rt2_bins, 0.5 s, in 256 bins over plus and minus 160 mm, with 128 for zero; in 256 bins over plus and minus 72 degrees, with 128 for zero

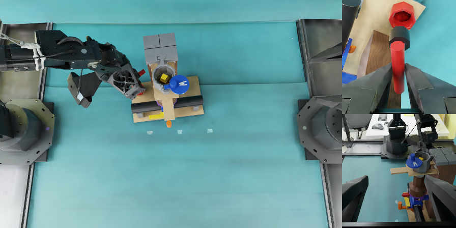R 1 -230 403, 0 99 -14, 100 0 -1, 60. L 131 117 113, 16 -24 -96, 82 57 0, 11. Camera -158 -3 784, 26 2 -96, 0 -100 -2

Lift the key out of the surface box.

0 128 128 128 128 128 128 29 128 128 128 128 128 128 255
